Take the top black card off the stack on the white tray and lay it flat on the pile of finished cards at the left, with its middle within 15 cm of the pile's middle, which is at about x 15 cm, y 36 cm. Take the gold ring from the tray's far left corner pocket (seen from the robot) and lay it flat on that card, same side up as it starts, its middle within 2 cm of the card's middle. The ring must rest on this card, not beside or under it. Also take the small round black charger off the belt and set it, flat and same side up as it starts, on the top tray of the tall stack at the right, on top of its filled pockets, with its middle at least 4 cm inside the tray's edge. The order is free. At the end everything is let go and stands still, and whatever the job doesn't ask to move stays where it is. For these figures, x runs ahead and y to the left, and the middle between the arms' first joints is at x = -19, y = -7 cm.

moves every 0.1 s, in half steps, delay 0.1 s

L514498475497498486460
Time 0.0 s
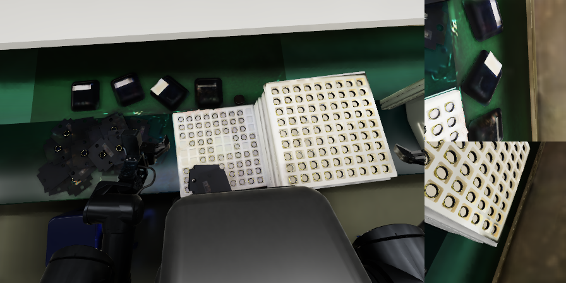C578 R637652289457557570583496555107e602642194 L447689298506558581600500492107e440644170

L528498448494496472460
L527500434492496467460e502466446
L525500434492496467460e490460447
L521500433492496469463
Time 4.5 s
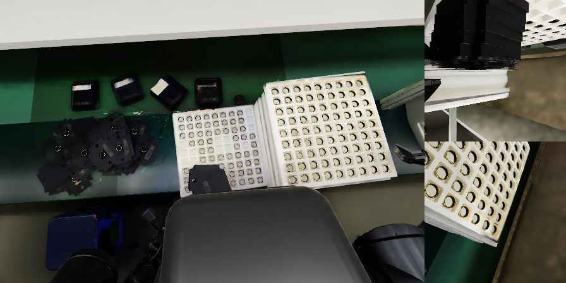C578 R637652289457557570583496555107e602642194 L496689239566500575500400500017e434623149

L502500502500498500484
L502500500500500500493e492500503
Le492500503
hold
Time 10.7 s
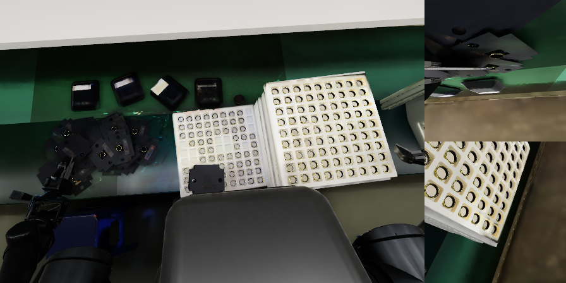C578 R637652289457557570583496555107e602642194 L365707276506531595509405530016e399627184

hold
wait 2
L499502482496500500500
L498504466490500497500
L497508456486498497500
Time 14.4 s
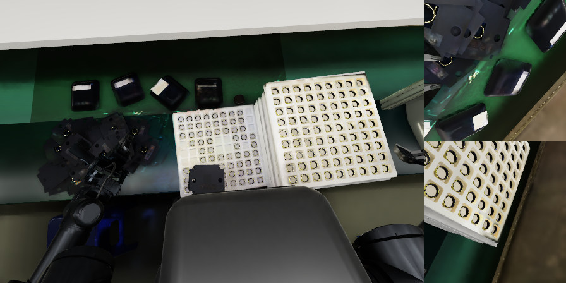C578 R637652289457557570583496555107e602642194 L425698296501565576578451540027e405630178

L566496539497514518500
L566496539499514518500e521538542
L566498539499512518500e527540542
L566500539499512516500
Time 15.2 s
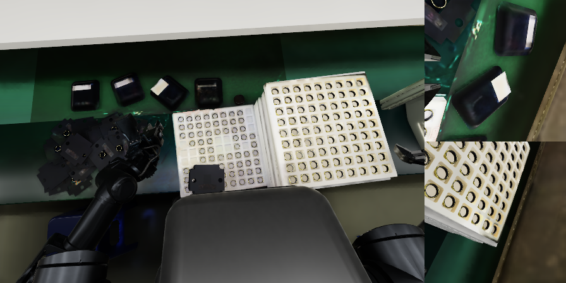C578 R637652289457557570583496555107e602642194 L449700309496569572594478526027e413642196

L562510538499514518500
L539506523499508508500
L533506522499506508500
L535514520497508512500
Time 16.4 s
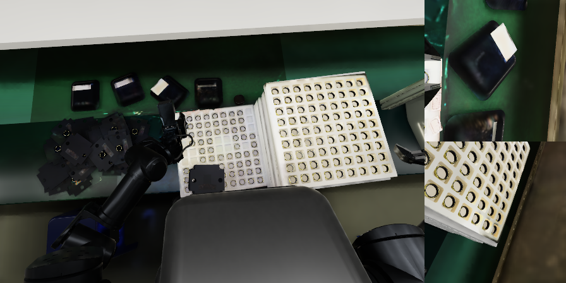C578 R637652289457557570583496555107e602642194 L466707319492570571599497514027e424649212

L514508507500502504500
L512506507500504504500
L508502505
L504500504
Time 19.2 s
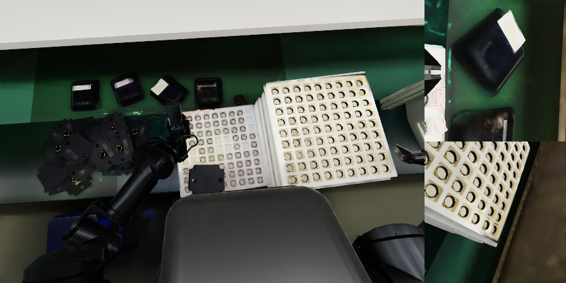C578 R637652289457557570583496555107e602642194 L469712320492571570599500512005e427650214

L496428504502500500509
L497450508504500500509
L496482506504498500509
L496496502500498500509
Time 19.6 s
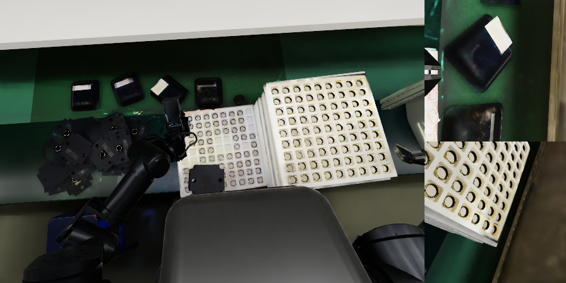C578 R637652289457557570583496555107e602642194 L468704320492570571599500512005e425650214

L498496502500500500509
L498494504502500500509
L498494504502500500509
L500496502500500500509
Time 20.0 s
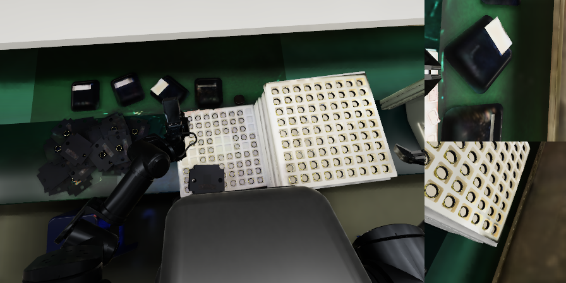C578 R637652289457557570583496555107e602642194 L468704320492570571599500512005e425650214

L500498502500500500509
L498498502500500500509
L500500500500500500509
L500500500500500500509
L475498490500500500509
L449496481500500500509
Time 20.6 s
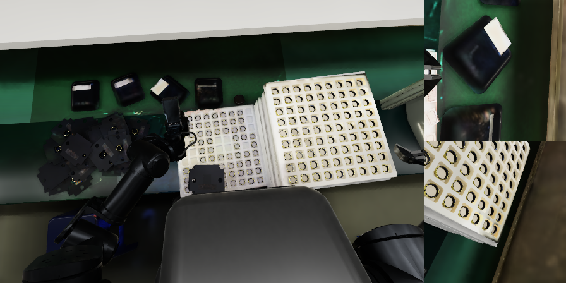C578 R637652289457557570583496555107e602642194 L467703320492570571599499512005e423649213

L434496475500498502509
L436496474500500500509
L436498474500500500509
L434498473500498502509
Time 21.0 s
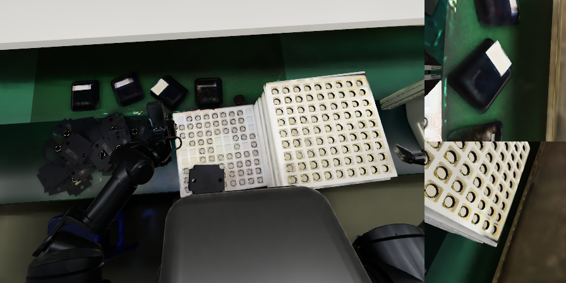C578 R637652289457557570583496555107e602642194 L453702315492570571599500512005e414644207

L436498474498500500509
L436496474498500500509
L434496475500500502509e468472464
L438498474500500500509e470472464
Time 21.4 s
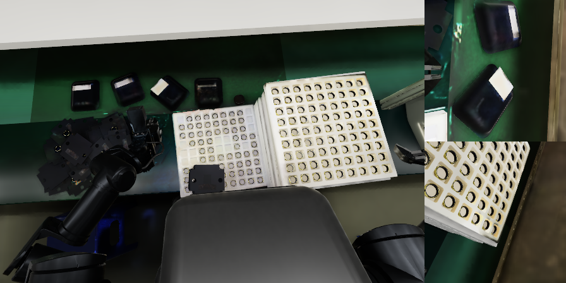C578 R637652289457557570583496555107e602642194 L441700311492570571599500512005e406638201

L434498471498498500509
L434496471498500502509
L434496473500500502509
L436498474500500500509
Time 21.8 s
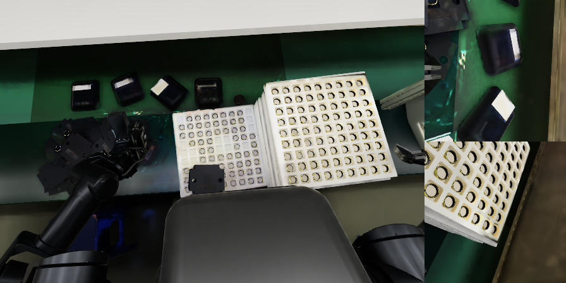C578 R637652289457557570583496555107e602642194 L428699306492570571599500512005e399631195

L436500472498500500509
L434500471498500502509
L432500471498498502509e482466471
L434502471498498502509e486468471
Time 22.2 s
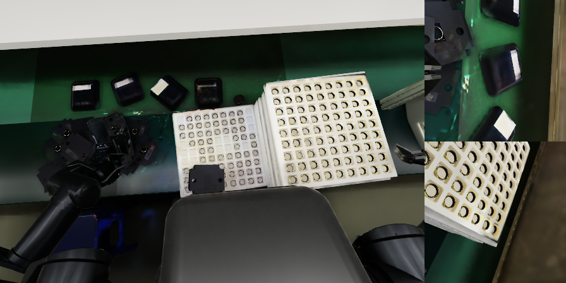C578 R637652289457557570583496555107e602642194 L415698301492570571599500512005e394623190

L434502471498500500509
L432502471498500500509
L430502471498498502509
L434504469498498502509
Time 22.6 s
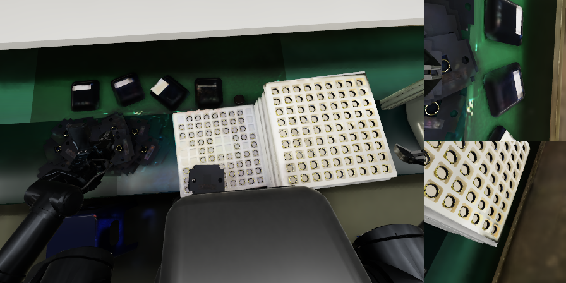C578 R637652289457557570583496555107e602642194 L402697296492570571599499512005e391616186

L434504469500500502509
L432506471498500502509
L432510469498498502509
L434508471500498500509e505494480
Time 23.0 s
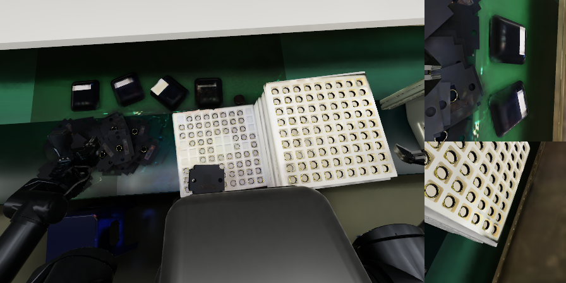C578 R637652289457557570583496555107e602642194 L389698292492570571599500512005e389612182

L434514469498498500509e507498482
L432514471498498502509
L459508483500498502509
L467510484500498500509
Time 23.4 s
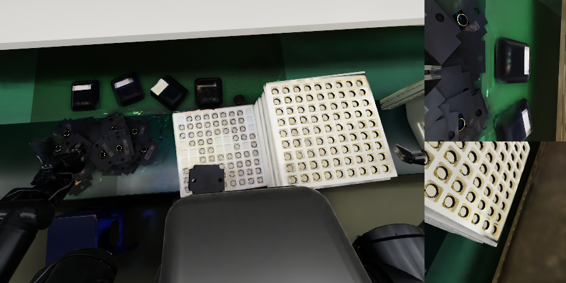C578 R637652289457557570583496555107e602642194 L377700287491570571599500512005e390610180

L465514482500500500509
L459516479498500500509
L477508488498500500509
L479506491500498502509
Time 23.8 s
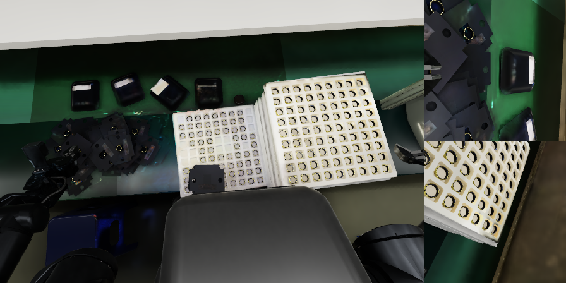C578 R637652289457557570583496555107e602642194 L372702284492570571599500512005e390610179

L481508491500500500509
L481512489498500500509
L485510491498500500509
L488508493500500500509
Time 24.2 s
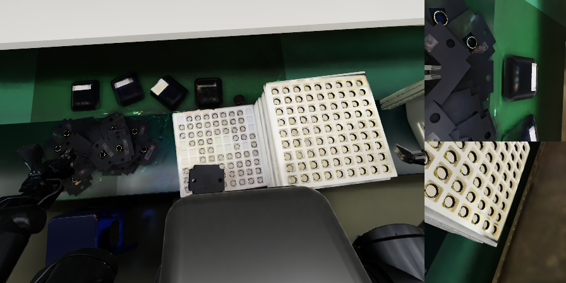C578 R637652289457557570583496555107e602642194 L368703283492570571599500512005e390610180

L488508493500500500509
L488508493500500500509
L488508493500500500509
L494506496500500500509
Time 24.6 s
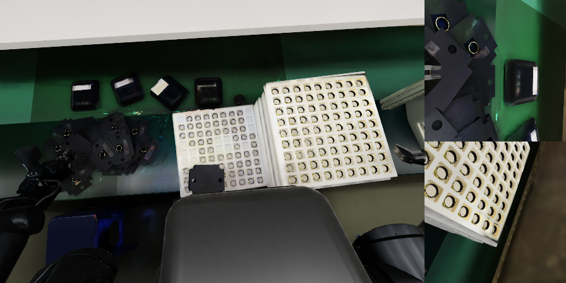C578 R637652289457557570583496555107e602642194 L365704282492570571599500512005e390611180

L498504496498500500509
L502502498498500500509
L500502498500500500509
L500502498500500500509
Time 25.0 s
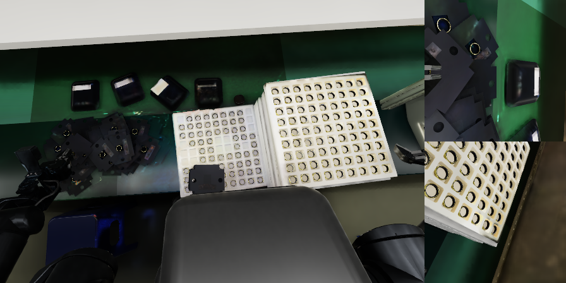C578 R637652289457557570583496555107e602642194 L365704282491570571599500512005e390611180

L500502496500500500509
L500502498500500500509
L500502498500500500509
L500502500500500500509
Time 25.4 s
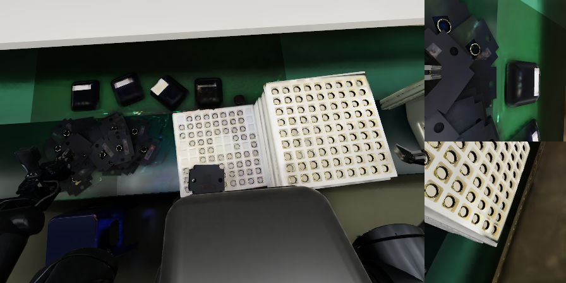C578 R637652289457557570583496555107e602642194 L365705282491570571599500512005e390611181

L502500500500500500509
L500500500500500500509
L500500500500500500509
L498500500500500500509
L500500500500500500509
L500500500500500500509
L499504514500500500509
L496508526500500500509
L496508530500500500509
L499506520500500500509
L499508514500500500509
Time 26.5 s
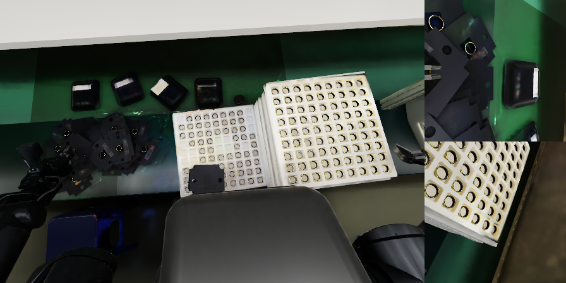C578 R637652289457557570583496555107e602642194 L365706286491570571599500512005e390614184

L499512510500500500509
L499512510500500500509
L499512510500500500509
L499510510500500500509
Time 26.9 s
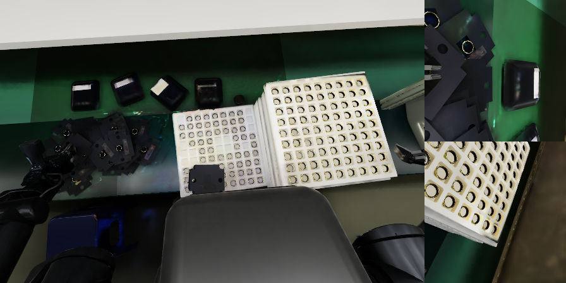C578 R637652289457557570583496555107e602642194 L364708288491570571599500512005e390616186

L502508506500500500509
L502508502500500498509
L500506498500500498494
L500502500500500500494
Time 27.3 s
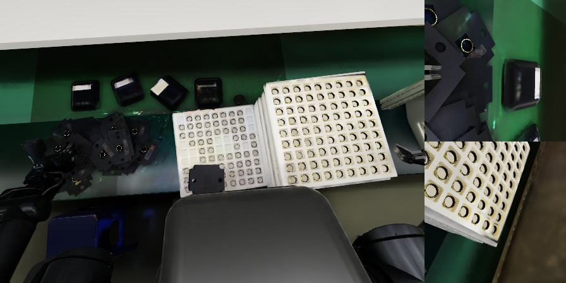C578 R637652289457557570583496555107e602642194 L364710289491570571599500512002e391617187

hold
hold
hold
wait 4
R500500500500500500460 L500488500
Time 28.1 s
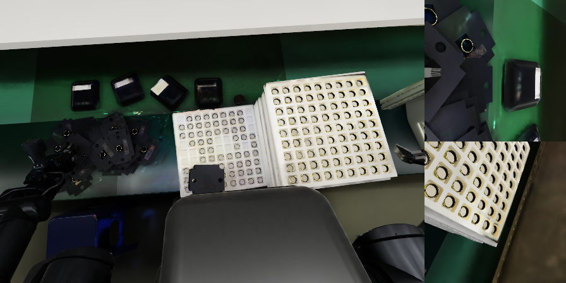C578 R637652289457557570583496555107e602642194 L365710289491570571599500512000e390616187

R500500500500500500460 L500476500
R500500500500500500467 L496468500
R500500500500500500486e515482479 L496474498
Re518480475 L498476494
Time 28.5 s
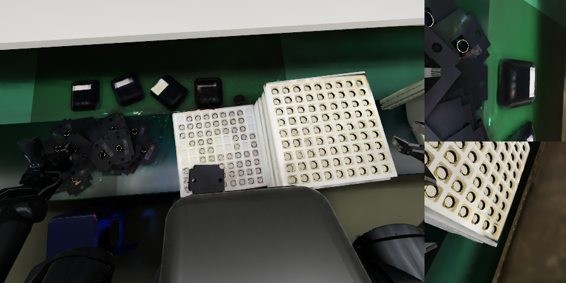C578 R637652290457556571584495555065e603641193 L365705289491570571599500512000e389613185

R500506494 L499474490
L499472488
L499474488
L499476488
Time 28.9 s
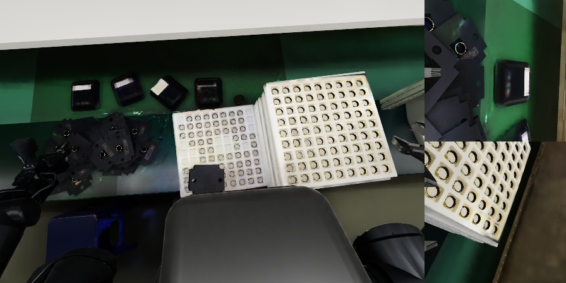C578 R638653289457558570583496555064e604639191 L365700287491570571599500512000e388610182

Re513484483 L499478490
Re513484485 L498488494
R500502496 L499490492500500500540
L501488488500500500540
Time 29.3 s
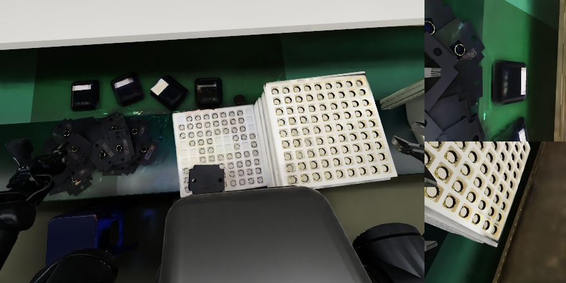C578 R638652289457558570583496555064e605638189 L365696286491570571599500512009e388607180

L501488488500498500531
L501490488500498498511
L499488490
L499490492
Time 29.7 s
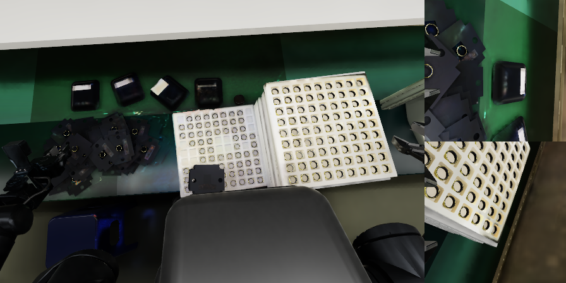C578 R637652289457557570583496555064e606638189 L365694284491570571599500512039e389606178

L501490492
L503492492
L500492494
Re507492492 L500494494
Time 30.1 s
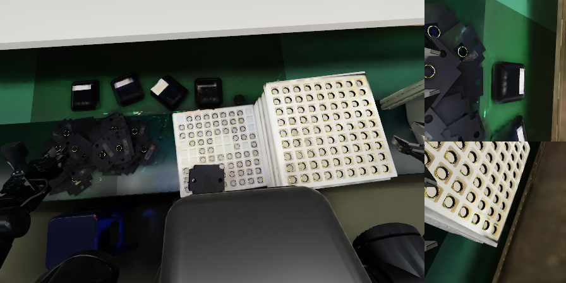C578 R637652289457557570583496555064e606638189 L365692282491570571599500513039e389605176

Re507492492 L500494494
L501494492
L500492494
L500492494
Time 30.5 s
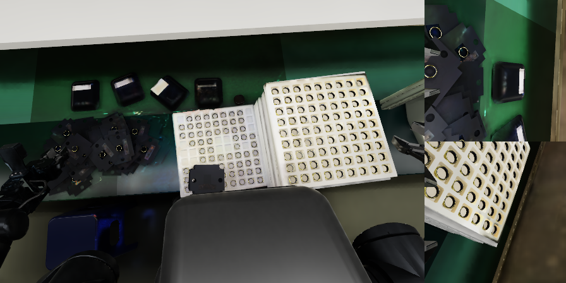C578 R637652289457558570583496555064e606637188 L365691281491570571599500513039e389604175

L500492494
L500494494
L500494494
L500492494
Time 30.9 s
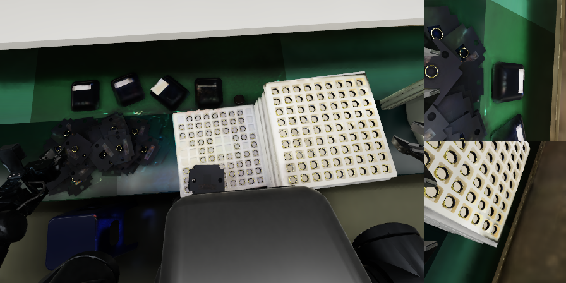C578 R637652289457557570583496555064e606637188 L365690280491570571599500513039e390604174

L500496496
hold
hold
hold
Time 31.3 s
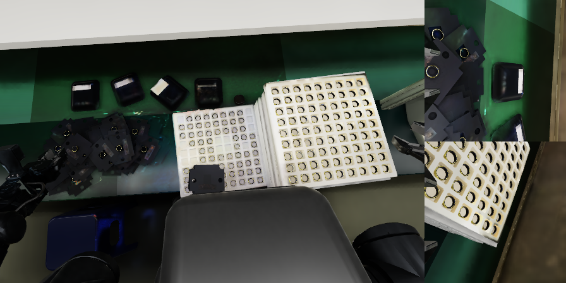C578 R637652289457557570583496555064e606637189 L366689280491570571599500513039e390603173

R494500506e500502504
R475500520502494504500e501504512
R447496541505488508500e500510524
R420492561509482513500e500514536
R391486573511476515500e501518546
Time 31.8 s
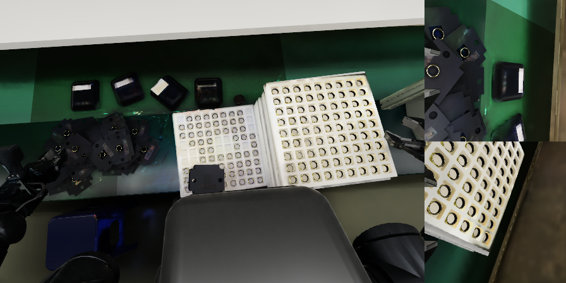C578 R628652297449553568579499561064e607639193 L366689280491570571599499512039e390603173

R366478581511470517500e500518556
R344466582513464519500e500518566
R324456576515460519500e497518574
R311448563513458519500e495516578
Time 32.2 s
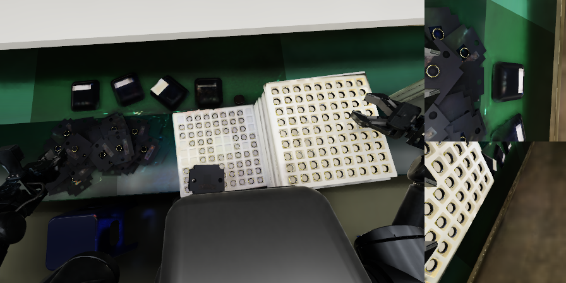C578 R597647312427539557562502578064e606642204 L366689280491570571599499513039e390603173

R300442547511454517500e494512582
R296436528511450515500e496506586
R295434504511448513500e494500586
R301436480507448511500e492496586
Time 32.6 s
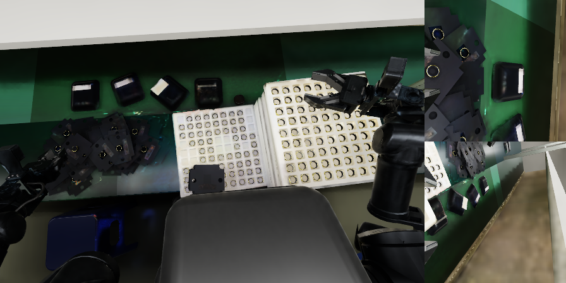C578 R555635318408526530532503595064e605643220 L366689280491570571599499513039e390603173

R312442459506448506500e492492584
R328450440506450502500e493486580
R345460425502452500500e495482574
R366474413500454496500e495480570
